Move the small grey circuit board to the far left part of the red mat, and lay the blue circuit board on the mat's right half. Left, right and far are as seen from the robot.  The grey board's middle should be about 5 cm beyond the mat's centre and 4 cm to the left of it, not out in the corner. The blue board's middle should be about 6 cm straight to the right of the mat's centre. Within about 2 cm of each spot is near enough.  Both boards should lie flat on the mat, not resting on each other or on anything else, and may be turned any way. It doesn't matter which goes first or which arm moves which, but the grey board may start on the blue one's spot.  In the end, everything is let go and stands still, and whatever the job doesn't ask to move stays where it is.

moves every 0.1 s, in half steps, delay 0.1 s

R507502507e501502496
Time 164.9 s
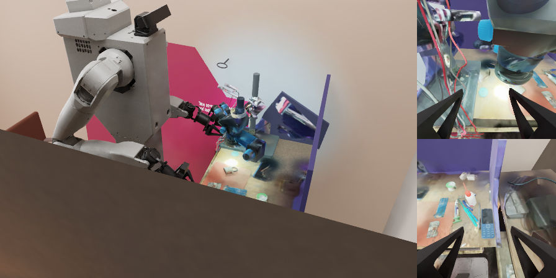C535 R484752514574560471463501407089e345735572 L524751629587536467466497406089e372727679

R524512527504496497500e506506485 L502494498
R550520555505492495500e514514468 L502494498
R570528581507488495500e521520452 L501496496
R577538598508484497500e528522439
R574542608508484497500e532522429
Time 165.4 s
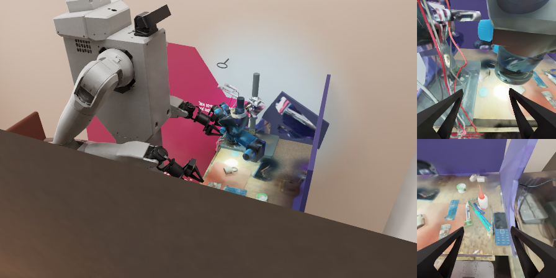C535 R495755526578558477468505405089e348737566 L524751629587536467466497406089e372727679

R561552614506484501500e533520422
R545564615505484505500e533516420
R527570601501486508500e531512421
R508570586499488510500e530508427
R496566567497490510500e523504436
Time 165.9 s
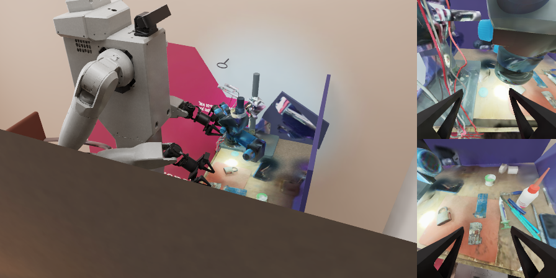C535 R507769557579561491481509402089e356742548 L524751629587536467466497406089e372727679

R491556548497494510500e519502451
R492538525497496507500e512502470
R495518511e504500487
R496510503
R496508503
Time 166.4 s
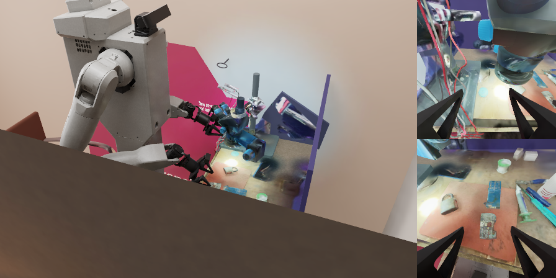C535 R506776563577564492484507402089e359742539 L524751629587536467466497406089e372727679

R496508503
R497508505
R497508505
R497508505
R496506503
R498504502
R498502502
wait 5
R503510504502502502474
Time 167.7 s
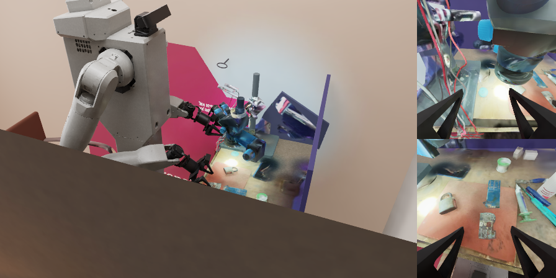C535 R506777563576564492484507402089e359742539 L524751629587536467466497406089e372727679

R508518503502502502474
R510522503500502500486
R514518500
R510518501
R508520499
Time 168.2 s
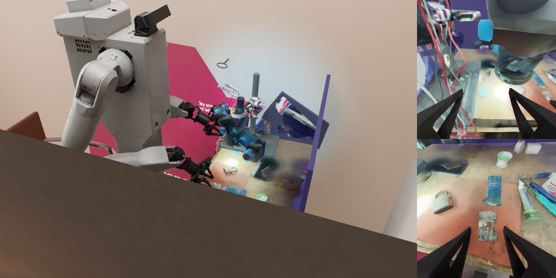C535 R507782563576565491482507402062e361743540 L524751629587536467466497406089e372727679

R506512501
R502510502
R502508500
R500512500
R496518501
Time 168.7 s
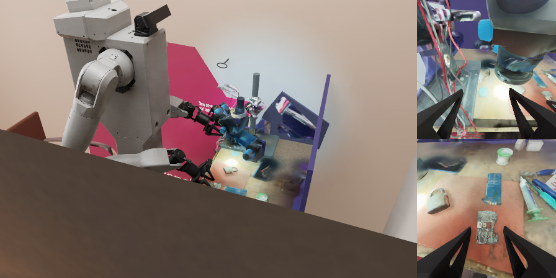C535 R507784563576564490482507402062e361743540 L524751629587536467466497406089e372727679

R494522503
R494520501
R494518503
R494518503
R494518501
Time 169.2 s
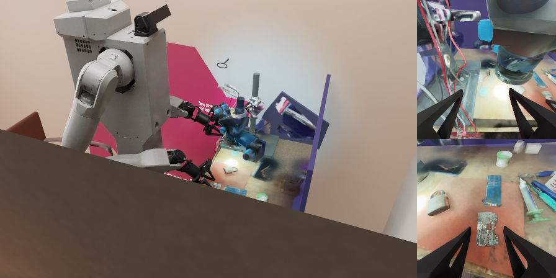C535 R508784563578562490482507402062e361743540 L524751629587536467466497406089e372727679

R494518501
R494518503
R494518501
R494518503
R494518501501498504460
R494518501501498504460
R493516507503498506469
R492516511503498506480
R493514507503498506480
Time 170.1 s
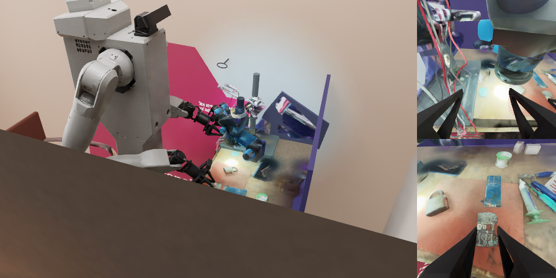C535 R508784562578562490482507402038e362743540 L524751629587536467466497406089e372727679

R491516505501498506480
R497500507
R503486508
R527476516503486504490
R549466519502476500490
R565466515500468498490
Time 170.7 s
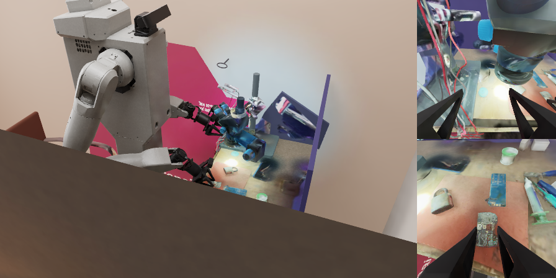C535 R511782568576565498491509401038e366744537 L524751629587536467466497406089e372727679

R565474503497466496490
R561486501498466498490
R555494504496466501490
R560496508496466499490e589488414
R561498505498468498490e591484416
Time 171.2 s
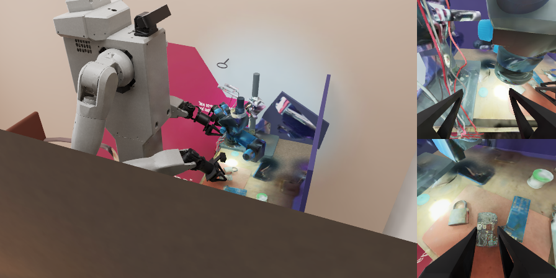C535 R523779571574565518517508402038e381744524 L524751629587536467466497406089e372727679

R548498495498478498490e568486438
R545500491495486497490e557490461
R540504498498490498490
R531510508500490500490
R527506504500492500490
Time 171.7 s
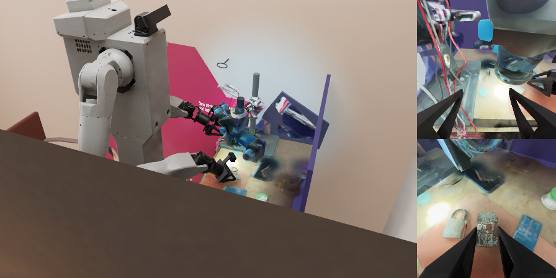C535 R533781572570565530533507406038e395742513 L524751629587536467466497406089e372727679

R521500503
R516500502
R512506502e515496492
R509512505e515496490
R510510503
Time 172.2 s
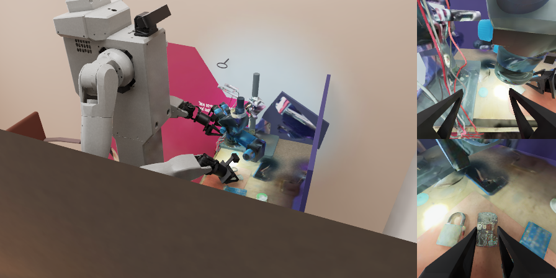C535 R535783576568565533537508407038e399742512 L524751629587536467466497406089e372727679

R513510492
R511506494
R506504497
hold
hold
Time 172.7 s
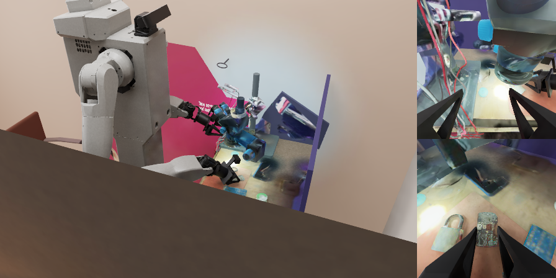C535 R537784574569564532536508407038e401741512 L524751629587536467466497406089e372727679

hold
R502502498498500500514
R500502498498500500514
R500500498500500500512
hold
hold
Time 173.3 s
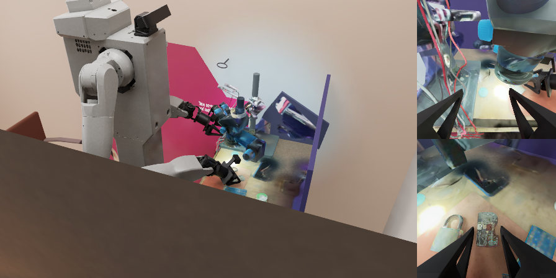C535 R538784574569565532536507407050e401742512 L524751629587536467466497406089e372727679

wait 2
R497482496
R495466493
R489460479500516500500
R487464467498530500500
R475486477501536504507e458516543
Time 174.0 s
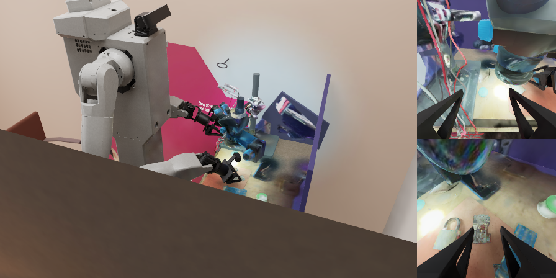C535 R538778568572565524528505404050e399742513 L524751629587536467466497406089e372727679

R471500498505534505507e461518552
R479498493504534501507
R487494480502538502500
R487498482502536502505
R487502492504532501500e484514555
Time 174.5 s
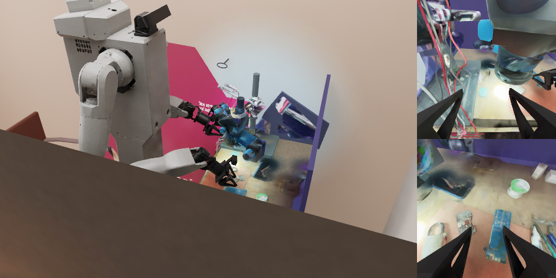C535 R534777560574567499495504400059e391746525 L524751629587536467466497406089e372727679

R492502497504522499500e491508534
R495500495502512500500
R494500489502510500500
R496500484500510500500
R494502489502510500500
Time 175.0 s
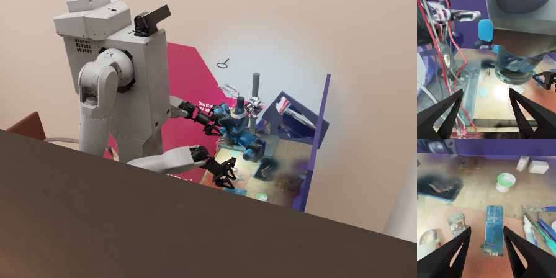C535 R532778557573567488479505402061e389748533 L524751629587536467466497406089e372727679

R495502491502508500500
R492502489502510500500
R495500495500506500500e491504522
Re494502517
R499500506
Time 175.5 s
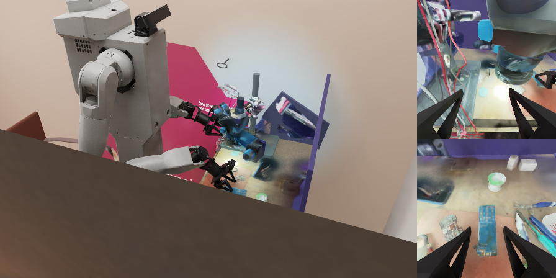C535 R531778554572567482472505404061e388748536 L524751629587536467466497406089e372727679

R499500504
R499498504
R499498504
hold
R507508503
R512516502502496500500
R514522500
R512520496
